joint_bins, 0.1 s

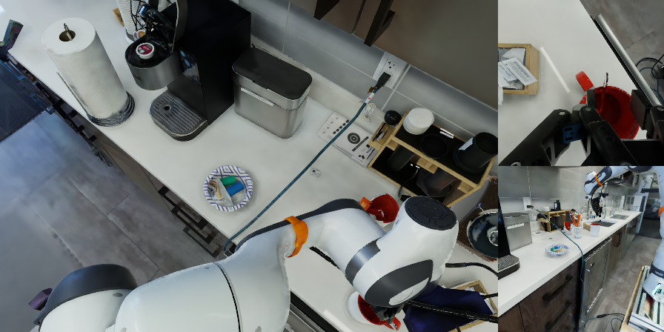R joints -13 21 -18 -91 -18 115 -81, 557 -394 190, -15 -37 -92, -86 50 -6, 40. Camera 323 -171 944, 34 30 -89, 67 -75 0

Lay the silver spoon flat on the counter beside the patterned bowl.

128 128 128 128 128 128 128 116
